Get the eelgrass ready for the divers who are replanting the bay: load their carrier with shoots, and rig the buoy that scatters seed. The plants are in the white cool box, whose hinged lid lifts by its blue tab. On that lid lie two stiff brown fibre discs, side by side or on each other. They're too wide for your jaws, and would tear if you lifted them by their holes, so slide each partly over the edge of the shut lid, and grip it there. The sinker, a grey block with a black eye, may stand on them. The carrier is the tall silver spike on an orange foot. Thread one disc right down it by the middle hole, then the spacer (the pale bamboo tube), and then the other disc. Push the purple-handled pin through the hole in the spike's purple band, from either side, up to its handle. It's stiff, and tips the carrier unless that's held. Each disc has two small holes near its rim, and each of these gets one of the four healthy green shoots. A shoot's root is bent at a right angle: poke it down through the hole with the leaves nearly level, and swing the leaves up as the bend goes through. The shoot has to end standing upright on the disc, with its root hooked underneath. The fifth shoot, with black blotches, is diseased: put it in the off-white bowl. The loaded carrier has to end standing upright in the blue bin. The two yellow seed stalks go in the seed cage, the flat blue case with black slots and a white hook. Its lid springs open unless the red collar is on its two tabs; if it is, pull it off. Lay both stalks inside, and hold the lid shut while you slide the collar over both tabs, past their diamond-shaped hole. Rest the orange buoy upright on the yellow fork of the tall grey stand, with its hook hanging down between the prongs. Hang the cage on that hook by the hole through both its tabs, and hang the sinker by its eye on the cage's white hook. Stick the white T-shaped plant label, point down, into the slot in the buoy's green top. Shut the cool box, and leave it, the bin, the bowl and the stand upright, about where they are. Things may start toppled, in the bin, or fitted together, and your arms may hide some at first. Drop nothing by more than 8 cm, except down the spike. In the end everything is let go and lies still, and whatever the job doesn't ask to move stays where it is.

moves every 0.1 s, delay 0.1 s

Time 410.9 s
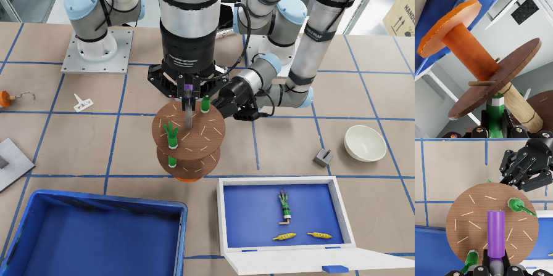C560 R497605326499600499600501502015 L503645340432498427557435449018

L505497495516500517490
L505498495516500517490
L504498496513500514490
L504499496512500513490
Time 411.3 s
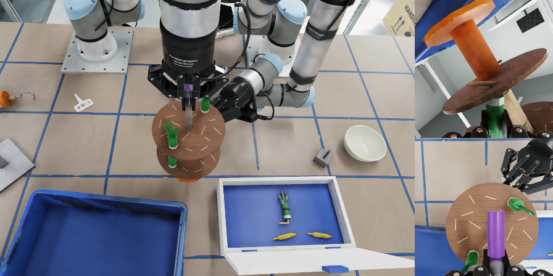C560 R497605326499600499600501502015 L504645339432498427564450442018

L504499496512500512490
L504499496511500511490
L504499496511500511490
L504499496510500511490
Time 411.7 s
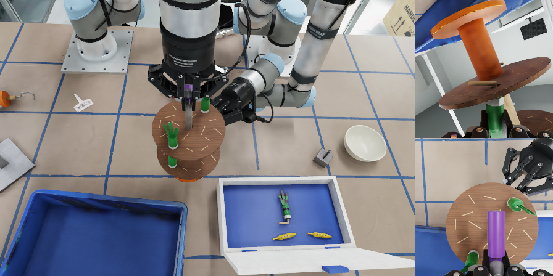C560 R497605326499600499600501502015 L505645338432499427569463437018

L504499496510500511490
L504499496508500510490
L504499496508500509490
L504499496508500509490
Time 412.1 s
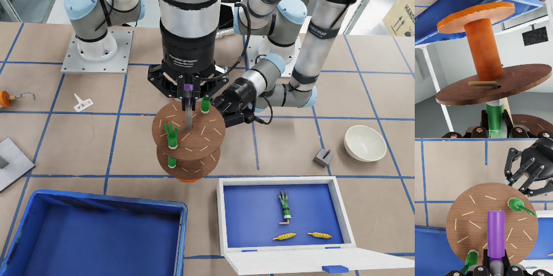C560 R497605326499600499600501502015 L506645337432499426571475435018

L503500497508501509490
L503500497509501509490
L503500497506500507490
L503500497507500507490
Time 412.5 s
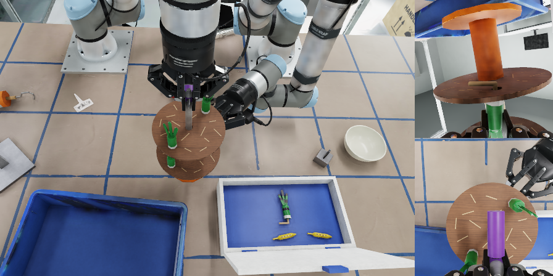C560 R497605326499600499600501502015 L506645336432499427573485433018

L503500497506500507490
L503500497507500507490
L503500497508500508490
L503500497506500507490
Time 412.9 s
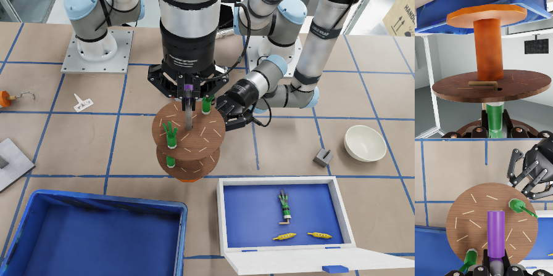C560 R497605326499600499600501502015 L507645336432499427573493432018

L502500498505500505490
L502500498503500503490
hold
hold
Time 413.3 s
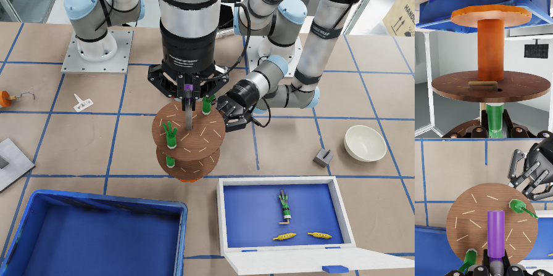C560 R497605326499600499600501502015 L507645335432499427573499432018

hold
hold
L500500500500500500514
L500500500500500500512
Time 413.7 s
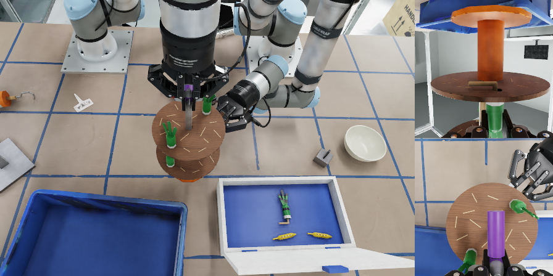C560 R497605326499600499600501502015 L508645335432500427573500432018

L500500500500500500512
L500500500500500500512
L500499500499500500509
hold
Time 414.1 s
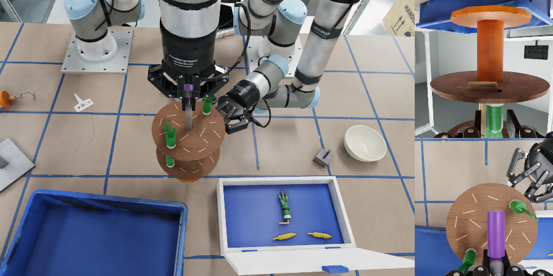C560 R497605326499600499600501502015 L508645335432500427573500432031

hold
hold
hold
hold
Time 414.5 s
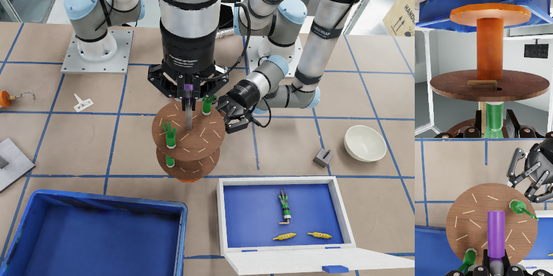C560 R497605326499600499600501502015 L508644335432499427573499432030

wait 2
L504501505
L508501509
L508501509
L510500512
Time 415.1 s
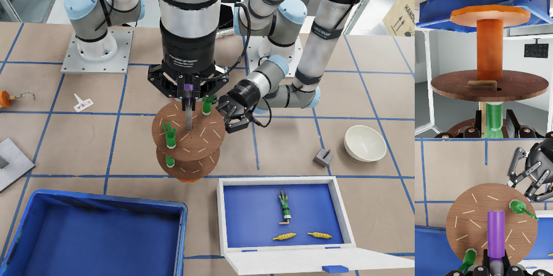C560 R497605326499600499600501502015 L508645336432499427573499432030

L511499513
L510499512
L510497511498502493500
L509496511496503487500
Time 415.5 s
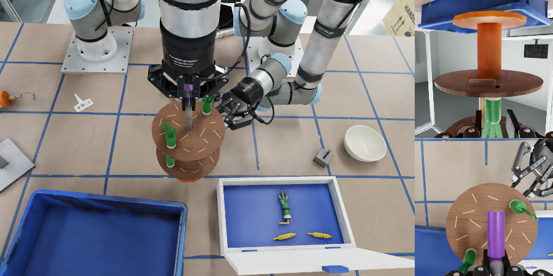C560 R497605326499600499600501502015 L511645339432499427573499432030

L508495510493505480500
L507494509492506474500
L507494509490507471500
L506493508490507469500
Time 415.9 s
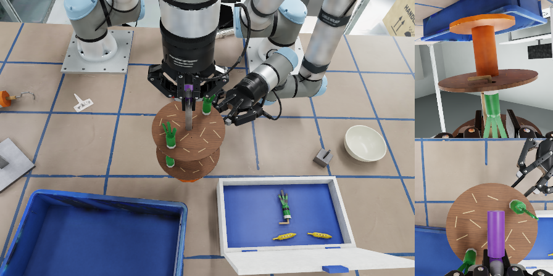C560 R497605326499600499600501502015 L513644341430506429570486430030

L506493508489508469500
L506493508489508468500
L506493508489508468500
L506493508489508468500
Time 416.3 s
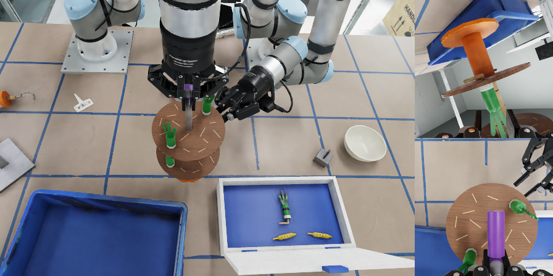C560 R497605326499600499600501502015 L514642342429518432559462429030

L506494508489508468500
L506494508489508468500
L506494508489508468500
L506494509489508468500
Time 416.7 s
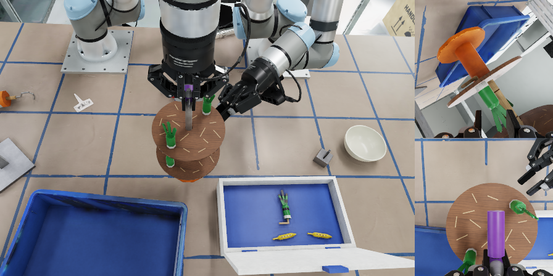C560 R497605326499600499600501502015 L516641344431530434542442430030

L506494509489508467500
L506494509489508467500
L505495506492506475500
L503496505495504483500
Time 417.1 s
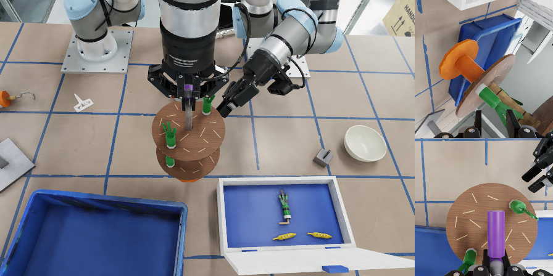C560 R497605326499600499600501502015 L517639345436542435520427434030

L502497503497503490500
L500498502498501495500
hold
hold
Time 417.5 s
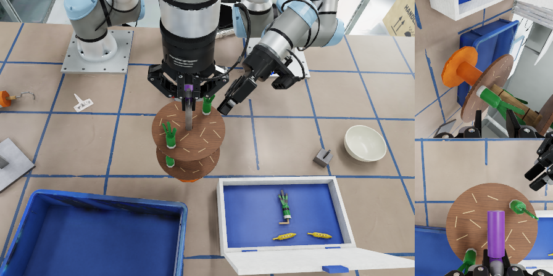C560 R497605326499600499600501502015 L518639346439546435510423436030

hold
hold
hold
hold
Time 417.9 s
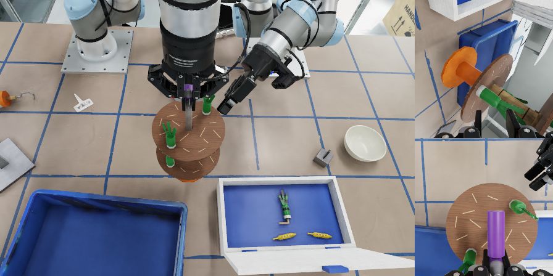C560 R497605326499600499600501502015 L518639346440546435509423437030

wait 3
L501502498
L504504493501501497500
L508507484501501494500
L514512473501502489500
L520516462500503484500
L526522453500505479500
L531527446501507475500
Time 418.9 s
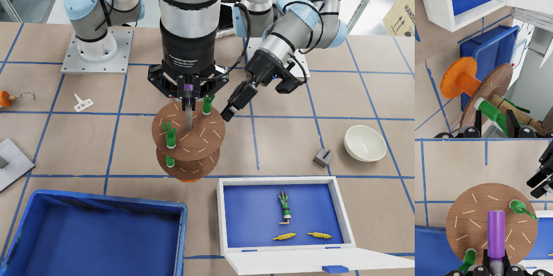C560 R497605326499600499600501502015 L520641341443551436502423437030

L536532441502509471500
L540536439503512468500
L544540438505515466500
L546542440506519464500
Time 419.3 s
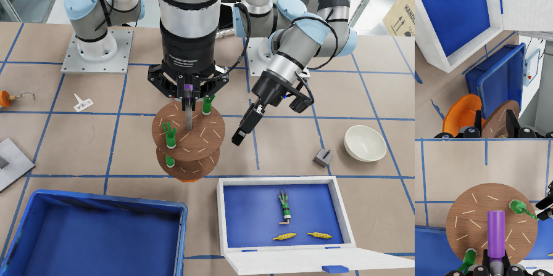C560 R497605326499600499600501502015 L528648327452564440480425437030

L549544443508523463500
L550545448510526463500
L551544453512529463500
L551543459513532465500
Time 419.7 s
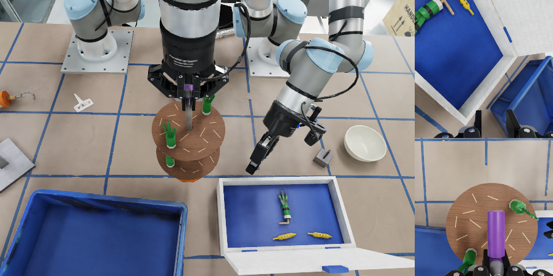C560 R497605326499600499600501502015 L539658313464580451448440439030

L551540465515534466500
L549537472516536469500
L547534478517536472500
L545530483518536475500
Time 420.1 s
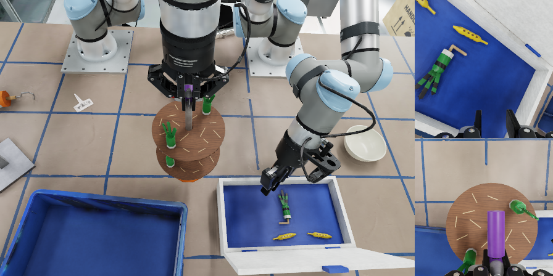C560 R497605326499600499600501502015 L551668304479593469419465452030

L541525487518535478500
L538521491517533482500
L533517493516530485500
L528513496514526488500
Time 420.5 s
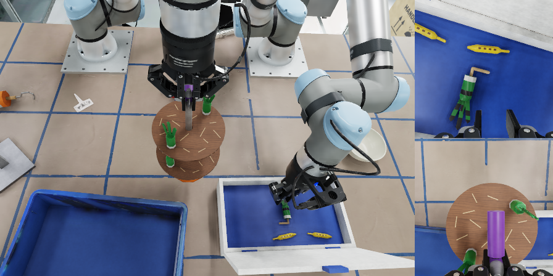C560 R497605326499600499600501502015 L561675301491599487404488475030

L523510497512521491500
L516507498509515494500
L510505499506510496500
L506503499503506498500
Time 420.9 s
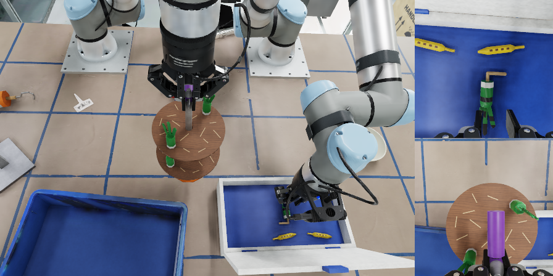C560 R497605326499600499600501502015 L567677300498600498400498492030

L503502499502503499500
L502502499
hold
hold
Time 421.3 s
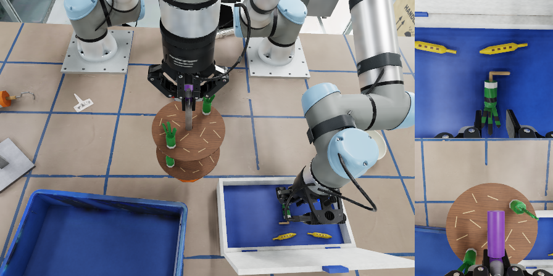C560 R497605326499600499600501502015 L568678300500600500400500496030

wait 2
R488500487500503500490
R453502456500511500490
R401504417501521499490
R407504423501520499490
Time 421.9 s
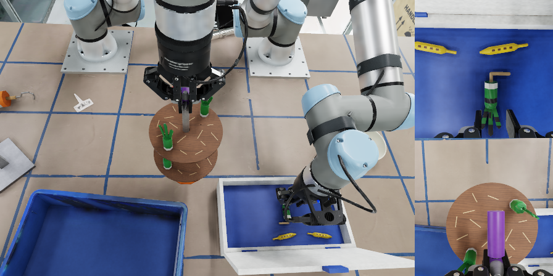C560 R493605323499600499600501499015 L568678300500600501400500496030

R363506403501527499490
R392505428500521500490
R358507420500526500490
R389506442500520500490
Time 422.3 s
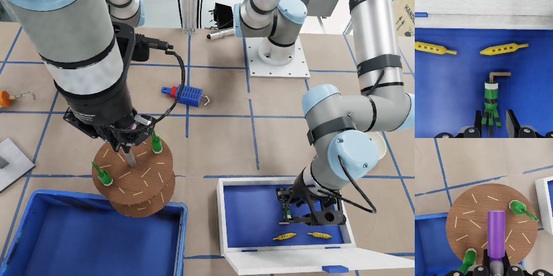C560 R466606302500600500598500480015 L568678300500600501400500496030

R371507442500522500490
R403505460500516500490
R412505467500515500490
R440504479500510500490
